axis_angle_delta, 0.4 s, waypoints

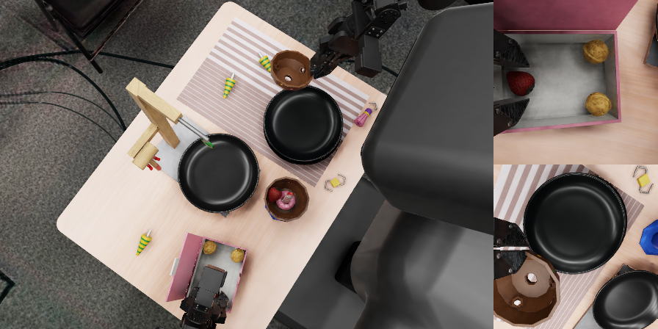R 266 -280 162, 21 36 -91, 82 44 36, 5. L 173 289 32, 7 -25 -96, -96 -26 0, 41. Camera 162 154 1058, 12 -17 -98, -83 -56 0

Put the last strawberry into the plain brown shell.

right position: 0.0 0.0 0.0; gripper: 0.0
left position: -0.1 -0.2 -0.6; rotation: -0.26 0.00 -0.96 0.2; gripper: 4.2
